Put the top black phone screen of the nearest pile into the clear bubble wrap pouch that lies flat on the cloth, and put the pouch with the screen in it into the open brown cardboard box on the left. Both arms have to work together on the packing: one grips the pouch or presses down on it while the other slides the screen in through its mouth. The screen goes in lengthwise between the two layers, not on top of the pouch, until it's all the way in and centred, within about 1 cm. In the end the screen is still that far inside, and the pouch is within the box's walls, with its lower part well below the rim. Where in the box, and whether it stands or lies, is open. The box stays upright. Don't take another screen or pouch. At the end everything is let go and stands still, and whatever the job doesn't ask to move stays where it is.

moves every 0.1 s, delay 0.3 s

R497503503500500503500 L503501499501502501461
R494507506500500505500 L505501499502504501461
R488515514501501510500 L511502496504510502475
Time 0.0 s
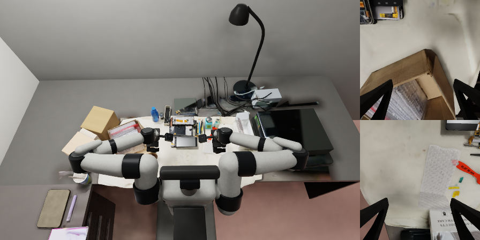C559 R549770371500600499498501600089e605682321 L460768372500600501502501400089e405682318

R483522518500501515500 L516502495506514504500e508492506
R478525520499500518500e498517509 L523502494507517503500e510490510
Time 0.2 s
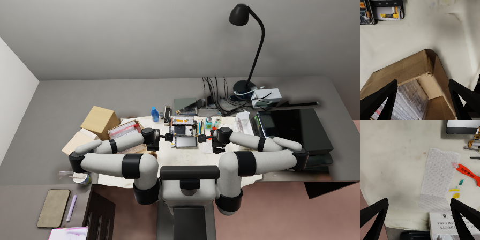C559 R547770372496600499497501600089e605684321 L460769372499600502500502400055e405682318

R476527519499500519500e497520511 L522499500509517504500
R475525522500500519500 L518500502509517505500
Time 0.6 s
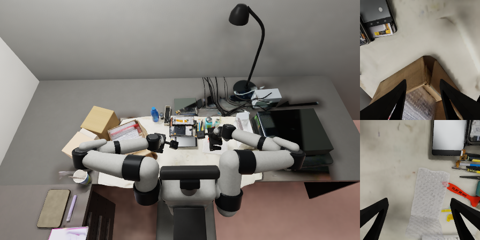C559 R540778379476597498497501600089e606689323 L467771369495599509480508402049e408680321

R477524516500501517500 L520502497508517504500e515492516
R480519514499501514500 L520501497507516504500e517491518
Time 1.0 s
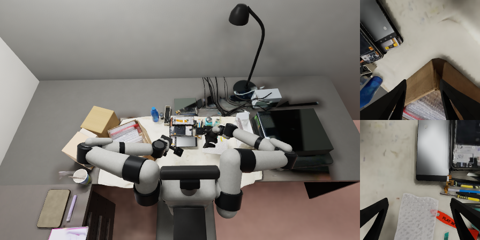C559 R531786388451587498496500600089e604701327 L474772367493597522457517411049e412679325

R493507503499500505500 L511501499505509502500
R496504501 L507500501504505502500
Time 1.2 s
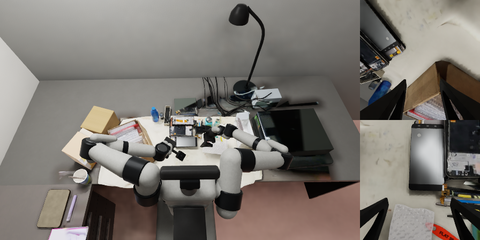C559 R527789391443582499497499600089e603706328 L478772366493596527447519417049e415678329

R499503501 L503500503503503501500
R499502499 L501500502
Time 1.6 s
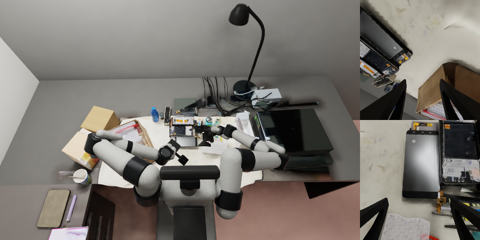C559 R525791393438579499497499600089e602710329 L483773365494594533437521425049e418677332

R499502499
hold
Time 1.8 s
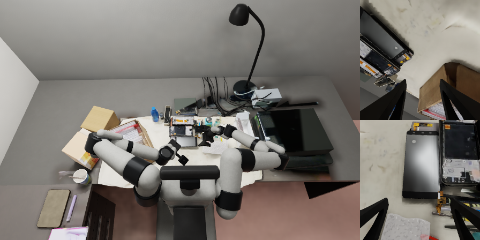C559 R525791393438579499497499600089e601710329 L483773366494594534436522426049e419677333

hold
hold
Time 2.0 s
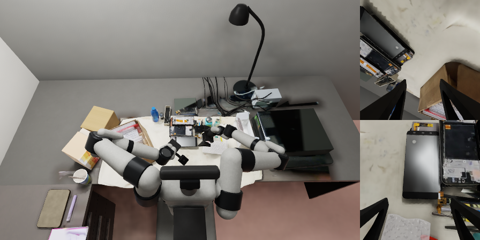C559 R525792392438578499497499600089e601710329 L483773366494594534436522426049e419676333

hold
R496508501500501499500
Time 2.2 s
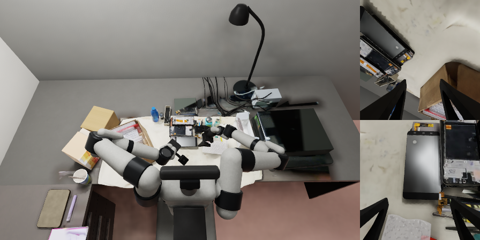C559 R524792392438578498497500600089e601710329 L483773366494594534436522426049e419676333

R493514501
R492512500
R494510501501502500500
R496510503
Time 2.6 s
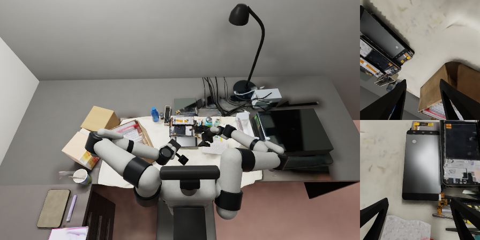C559 R523794392438579498497500600089e600712329 L483773366494594534436522426049e419676333

R496511502
R497507501
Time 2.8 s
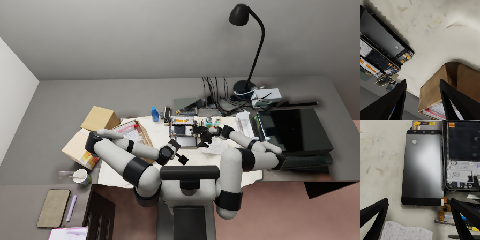C559 R522795393438578498497500600089e599714330 L483773366494594534436522426049e419676333

R498505502
R500506502
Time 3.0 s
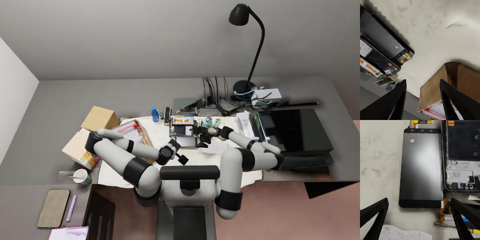C559 R521798393438578499498500600089e599715330 L483773366494594534436522426049e419676333

R499507501
R499505501
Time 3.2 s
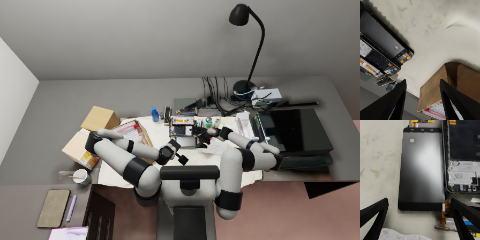C559 R520798393438578499498500600089e598716330 L483773366494594534436522426049e419676333

R499504501
R499505501
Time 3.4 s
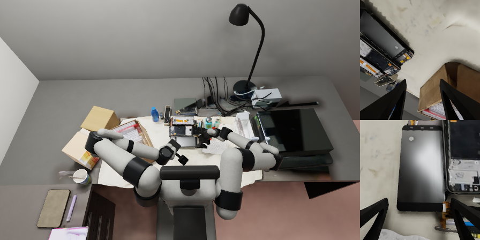C559 R520799393438579499498500600089e598717330 L483773366494594534436522426049e419676333

R499506501
R499504502
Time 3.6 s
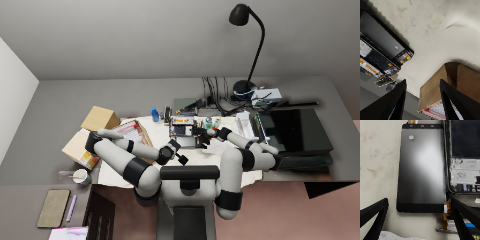C559 R520800393438579499498501600089e598717331 L483773366494594534436522426049e419676333

R499501502
hold
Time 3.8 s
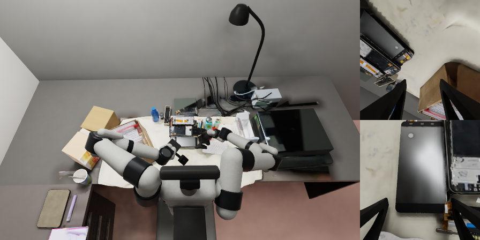C559 R520801393438579499499501600089e597718331 L483773366494594534436522426049e419676333

hold
hold
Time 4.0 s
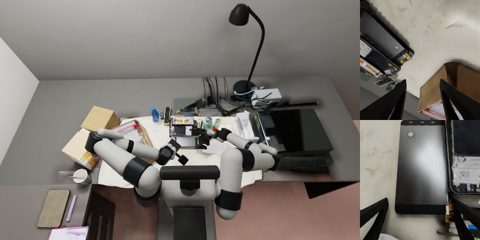C559 R520802393438579499499501600089e597718331 L483773366494594534436522426049e419676333

R500500501501501500460
R500500501501501500460
R500500500500500500460
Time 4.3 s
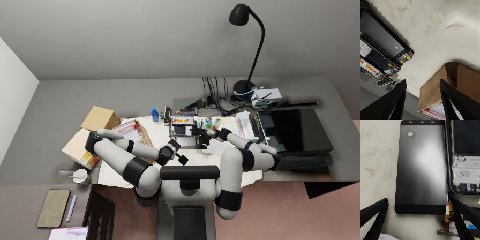C559 R520802393438579499499501600089e597718331 L483773366494594534436522426049e419676333

R501501500500500500460
R499500499500500500460
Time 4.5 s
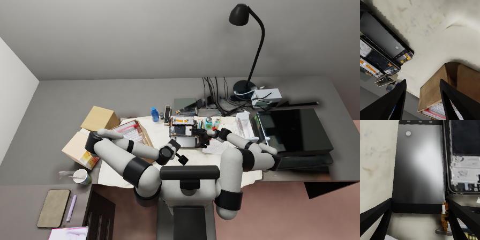C559 R520802393438579500499500600073e597718331 L483773366494594534436522426049e419676333

R500500499500500500460
hold
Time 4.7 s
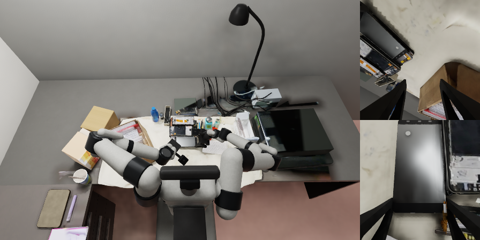C559 R520802393438579500499500600072e597718331 L483773366494594534436522426049e419676333

hold
R500494499
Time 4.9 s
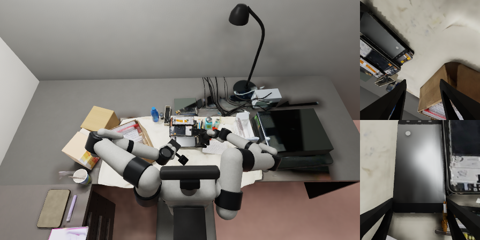C559 R520802393438579500499500600072e597718331 L483773366494594534436522426049e419676333

R501487498
R504474497
R509464499
R517456500500502497490 L507501500501502501500
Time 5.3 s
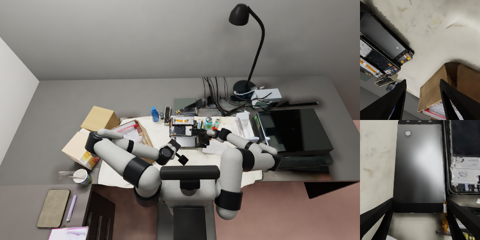C559 R520801392438579499499500600072e598717330 L483773366494594534436522426049e419676333

R521455498499504494490 L513501500502505502500
R527452498498506489490 L529502499504511503500
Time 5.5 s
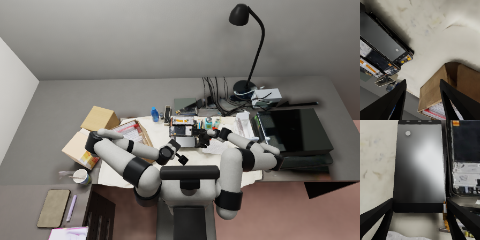C559 R520794391438578499499500600072e600713329 L483773366494594534436522426049e420676334

R530450499497508486490 L540503500507515504500
R532447500497508485490 L551504499508518504500
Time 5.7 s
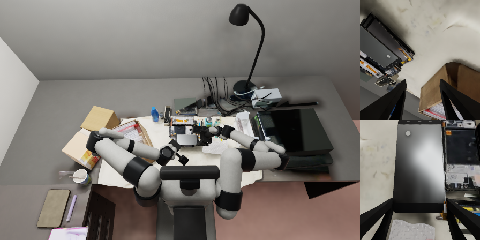C559 R523788391439580500501501600072e602707328 L484773366494594535435522428049e421677335

R531447499497508485490 L553505498507518504500
R531448496496508485490 L553507498507518504500
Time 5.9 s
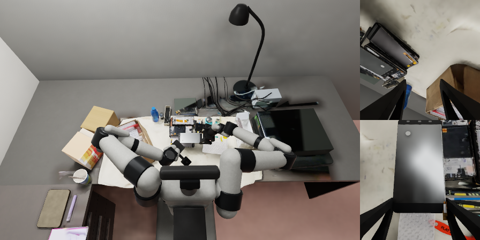C559 R528779390446584501506503600072e604699326 L490774366494592538429523434049e426678340

R529447496496508486490 L553509497508518504500
R529447497496508486490 L552511496508518504500e560508516
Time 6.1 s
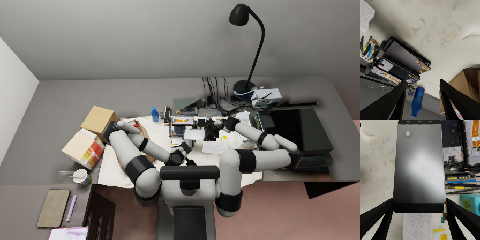C559 R535769390456590502513504599072e605690325 L500775366496590543421524444049e436680347

R529446497497508486490 L554510495508519504500
R529445498497508485490 L554510495507519505500
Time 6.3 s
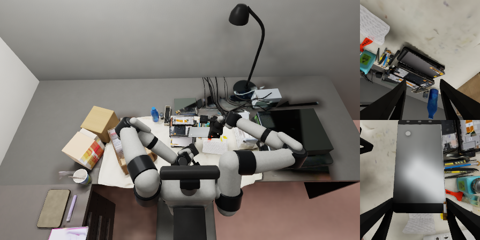C559 R542758388469595501522506597072e605681323 L512778366499587550412523458049e449683353

R529445499497508485490 L554510495507518505500
R527446498497508486490 L554510494507519504500
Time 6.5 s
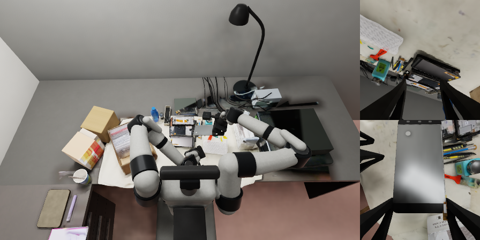C559 R548748387478598499528507596072e604675321 L522780366503584554407522471049e461684356

R526447498497508486490e483464490 L553512492507519504500
R525449498497507487490e479462489 L552512493507518504500
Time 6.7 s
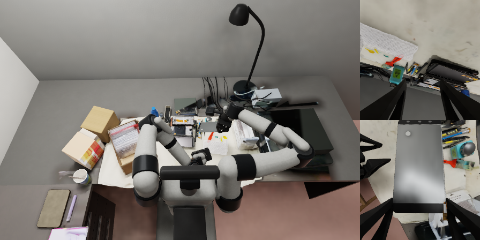C559 R555737387490599498534505594072e603669320 L532782366506581559403520483049e471685356

R522449500499507488490 L553512493506516504500
R517456501500505490490 L548513494504511502500
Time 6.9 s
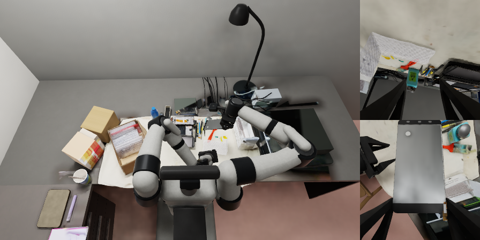C559 R560731386497600495539505592072e601664318 L540784366511579561402518494049e478686356

R512465500499504492490 L543514494502507501500e517528494
R507478499499503495490e484481494 L533514495500503501500e507529497
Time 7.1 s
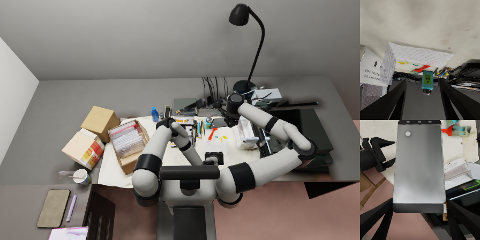C559 R567720385508599492545503589072e596656316 L552787366516575564401514509049e488689354

R503484500500502497490e485483495 L526512496
R500488502 L517507497
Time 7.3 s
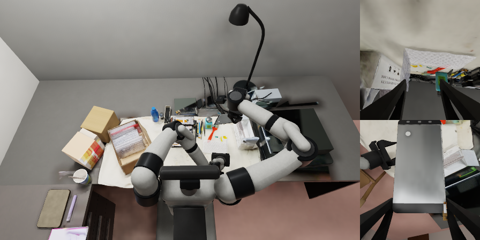C559 R570714385514599491549501587072e593652314 L561790365519574565402512515049e492694353

R498492503 L512504496
R498496501 L505503496e494513501
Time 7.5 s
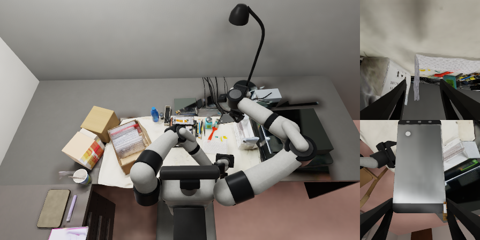C559 R571712384515598489550502586072e592650313 L565792365518574564402512514049e493698352

R498497500e496496499 L502501498e492511502
R498497501 L498502498
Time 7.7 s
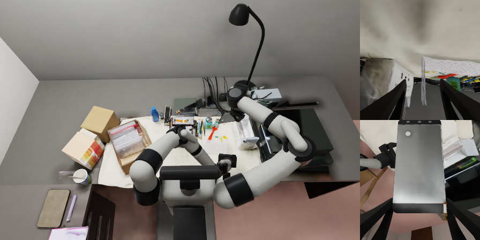C559 R572711385517598490550501586072e590648313 L568793365519574564402513514049e494700351

R499497502
R500498501
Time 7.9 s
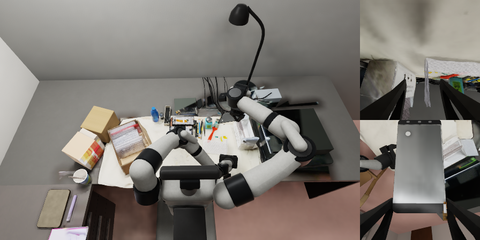C559 R571710385516598490550501586072e590648313 L569793365519574564402512516049e494702351

hold
hold
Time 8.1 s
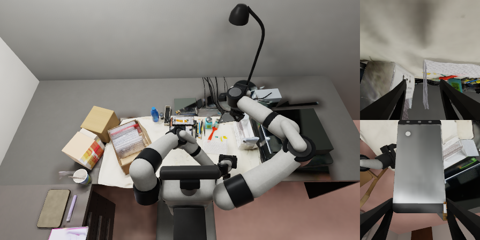C559 R571710385516598490550501586072e589648313 L569794365519574564402512515049e493703351

hold
hold
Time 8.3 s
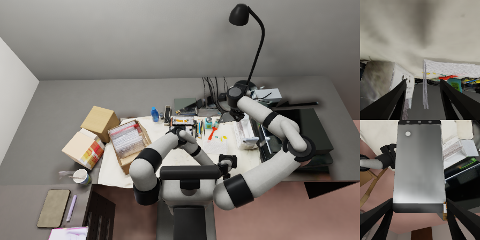C559 R571710385516598490550501586072e589648313 L568794365518574564402512515049e493703352

hold
hold
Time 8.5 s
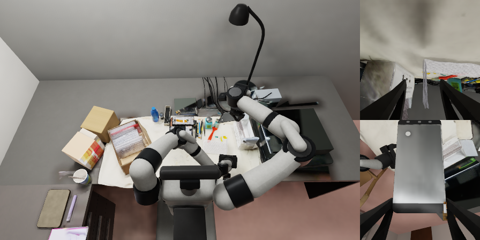C559 R571710385516598490550500586072e589647312 L569794365519574564402512515049e493703352

L501504508499500498481
L501508514499500496481
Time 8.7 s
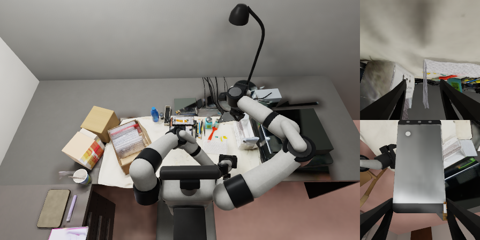C559 R571710385516598490550500586072e589647312 L569794365519574564402512515049e493703352

L500508515500500496490
L499506514e485516503
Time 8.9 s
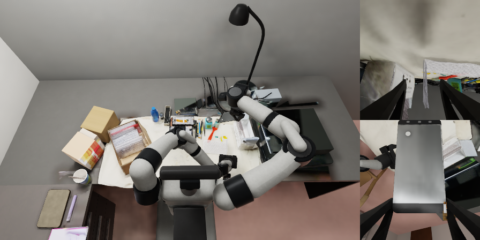C559 R571710385516598490550500587072e589647312 L569794365519575563402512515040e492704352

L502503512500500498500e485516502
L498505512
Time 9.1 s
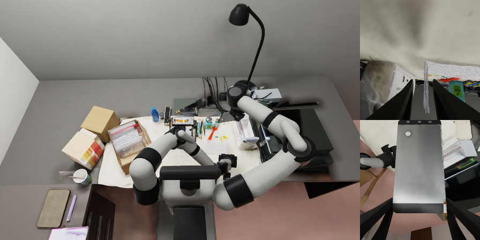C559 R571710385516598490550500587072e589647312 L568796368521575563402515514029e490705352

L496506510
L499503508
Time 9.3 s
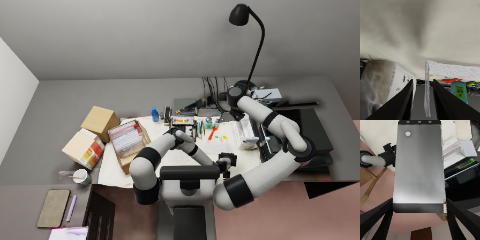C559 R571710385516598490550500587072e589647312 L570795369524574563403517516029e489707352

L502501507e492508501
L502500509e491509501
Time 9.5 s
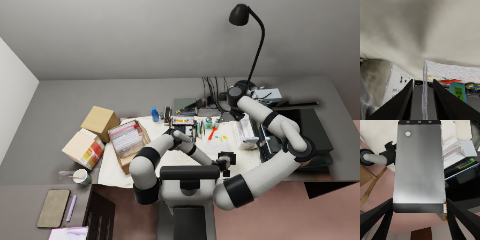C559 R571710385516598490550500587072e589647312 L569797371522574563402516514029e487709353

L498502509
L497503508
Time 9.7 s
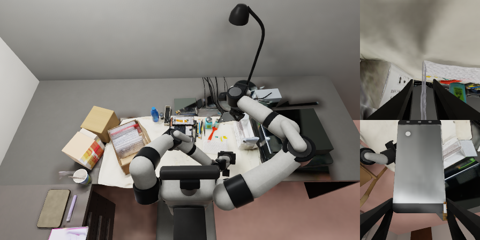C559 R571710385516598490550500587072e589647312 L570796372524574563403517516029e486710353

L499501507
L499501504
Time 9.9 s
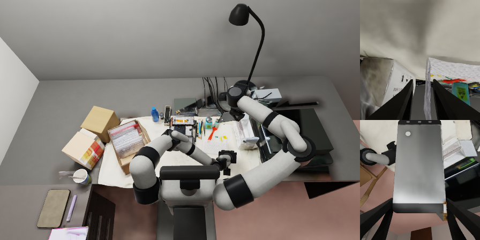C559 R571710385516598490550500587072e589647312 L570797373523574563403517515029e485711353

L499501503
L499501503
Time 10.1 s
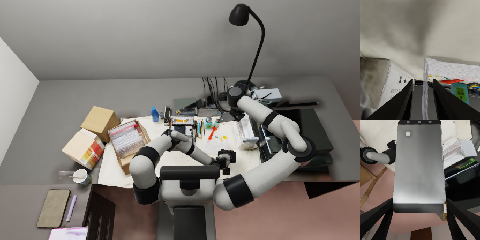C559 R571710385516598490550500587072e589647312 L570797374523574563403517515029e485711353

L499501503
L499501503
